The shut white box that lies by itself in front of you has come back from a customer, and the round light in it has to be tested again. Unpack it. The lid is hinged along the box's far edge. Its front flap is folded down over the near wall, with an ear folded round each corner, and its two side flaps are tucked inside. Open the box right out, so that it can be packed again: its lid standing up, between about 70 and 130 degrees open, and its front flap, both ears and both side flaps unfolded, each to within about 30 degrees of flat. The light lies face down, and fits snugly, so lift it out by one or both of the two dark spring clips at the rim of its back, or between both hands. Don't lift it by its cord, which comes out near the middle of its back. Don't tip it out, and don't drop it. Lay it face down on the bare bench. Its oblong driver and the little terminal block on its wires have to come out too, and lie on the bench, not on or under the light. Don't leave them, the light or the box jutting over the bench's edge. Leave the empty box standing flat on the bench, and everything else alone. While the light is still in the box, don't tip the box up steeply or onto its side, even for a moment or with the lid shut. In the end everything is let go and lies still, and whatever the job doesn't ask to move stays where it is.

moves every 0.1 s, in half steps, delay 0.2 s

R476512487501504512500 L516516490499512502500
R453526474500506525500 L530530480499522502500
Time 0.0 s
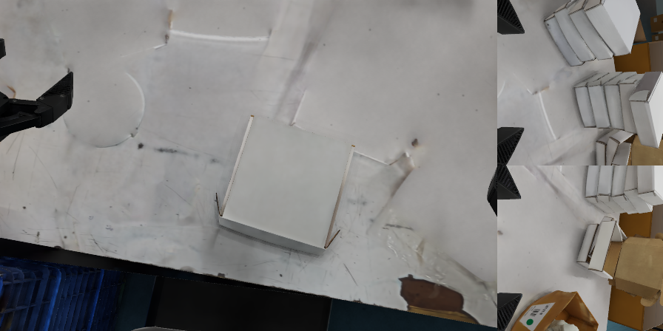C580 R592658279495558581600499507103e556648162 L426659315534558574590502457103e416650194

R452528473500506525500 L529538476497522503500
R452526471500508525500e454484464 L528540473495522503500e460478471
R445528468500508527500e473468439 L534540471495526503500e450472473
R458530465497508521500 L522538474495522505500
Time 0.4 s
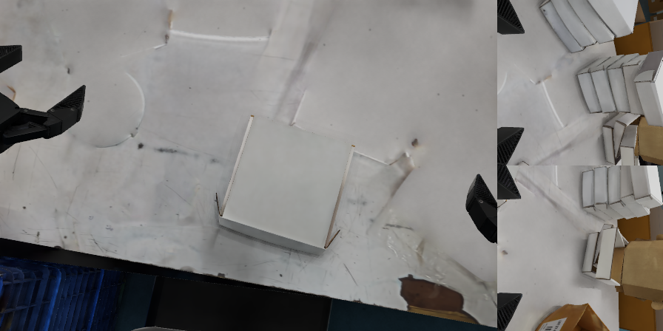C580 R581662275488555582599517504103e548646158 L433664312544559568582503443103e413648191

R460532464497508521500 L527540475495522505500
R450532465498508527500 L535540473497526505500
R460538462495506524500 L531536474497524503500e461478493
R460538462495506524500 L529538474495522503500e456476498
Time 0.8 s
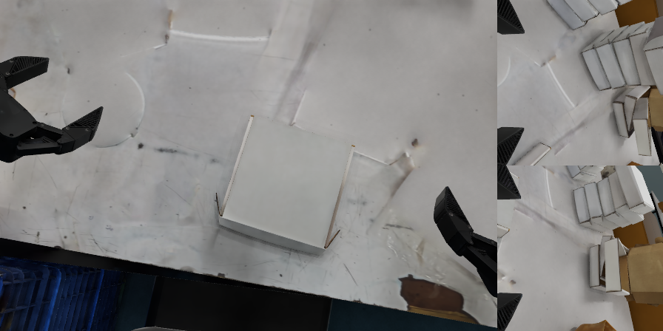C580 R571667270482552583594534499103e544639146 L439671307553562559571505430103e406644188

R448536465498508527500e494444440 L529540474495526505500
R453536466497508523500e494448448 L529536476497524505500
R450540463495506524500 L529536474497522505500
R444536464496506528500 L534540471497526503500
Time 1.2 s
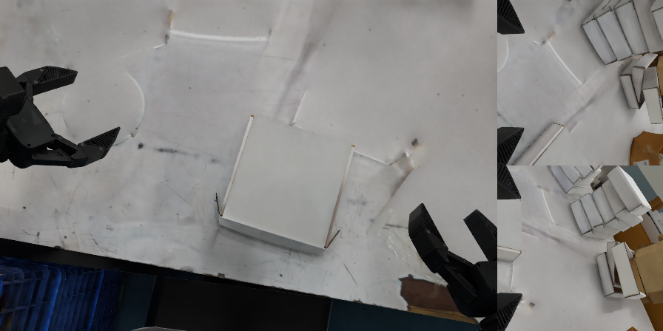C580 R562672264478549584587549495103e542630136 L445677303560564548559505419103e399640188

R449534467498506525500e496458468 L529536476497522503500
R449534467498506525500e499458469 L527536477497522505500
R442538463496506528500 L533536475497526505500
R449534467498506525500 L530532478497524503500
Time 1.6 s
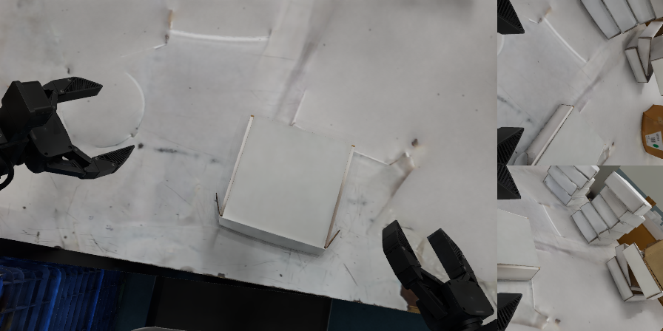C580 R552678259473544585577564491103e540623130 L451684298565566537545506411103e395639190

R449530469498508525500e500472482 L530532478497524503500
R444532466498508527500e504472483 L531536476497526505500
R447534468498504525500 L528532479497522505500
R447532468498504525500 L530532480499522504500
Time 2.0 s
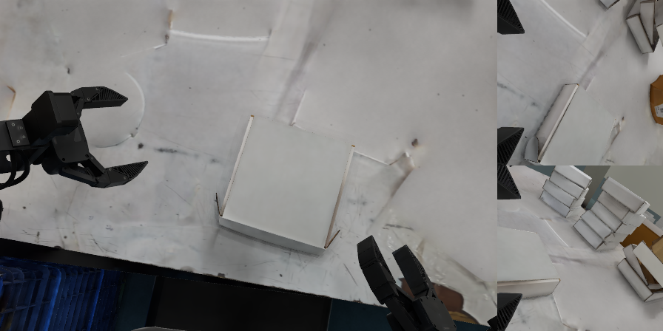C580 R542683253470539587563576488103e538617126 L457691293569568524529504404103e392638195

R445532468498508527500e500486492 L534534477499526502500
R450530471498508525500e514486490 L530532478497524503500
R444534466498504525500 L526532481497524505500
R441532467499506529500 L532534480499526504500
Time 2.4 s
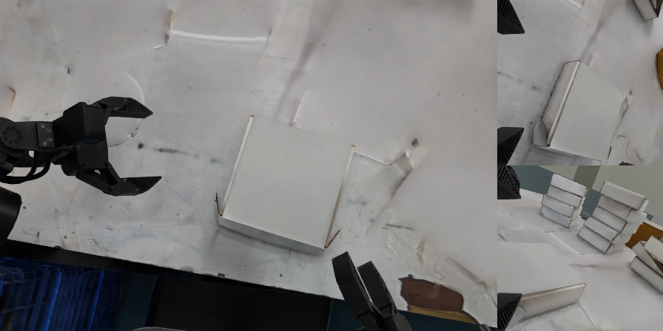C580 R532689248467534588548586485103e537615125 L463697289570570511513503401103e390638201

R450530471498506525500e508500498 L529530483499522502500
R450528473499506523500e518502500 L530530480499522502500
R447530468500504525500 L530530480499524504500
R448528472498506525500 L528528481497522505500
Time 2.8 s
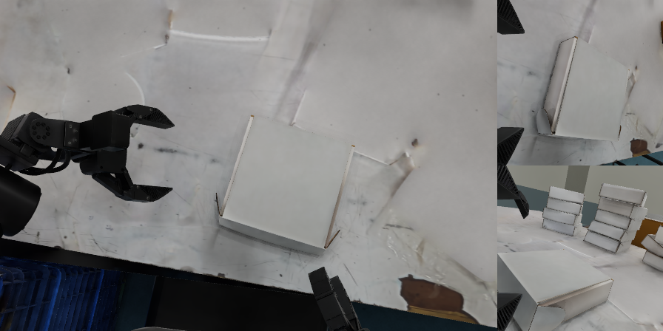C580 R522694242465527590532593484103e537614125 L469704284569572499496503400103e390639208

R472518486499504513500 L517516492499512502500
R477514489500504510500e532510503 L513512495500510502500
R479512489500504510500e544512502 L513514493500512502500
R467516481498498511500 L514514490498512500500
